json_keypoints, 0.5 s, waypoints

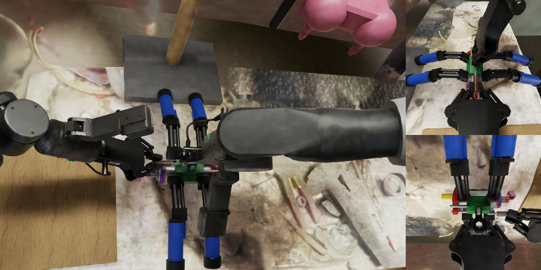R 392 8 118, 28 -2 -96, 2 100 -1, 26. L 394 81 99, -1 -87 -50, -100 1 -1, 11. Camera 154 193 707, 43 -30 -85, -11 -95 28
{"right": {"points": [358.1, 10.3, 233.0, 391.7, -14.7, 118.2, 392.6, 31.1, 117.6]}, "left": {"points": [395.1, 185.0, 159.0, 378.7, 81.0, 99.3, 409.9, 80.7, 99.4]}}

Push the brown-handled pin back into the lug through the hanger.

{"right": {"points": [358.1, 10.3, 233.0, 392.0, -1.8, 118.0, 392.3, 18.2, 117.8]}, "left": {"points": [396.4, 178.0, 156.9, 385.4, 73.3, 98.5, 405.4, 73.0, 98.6]}}
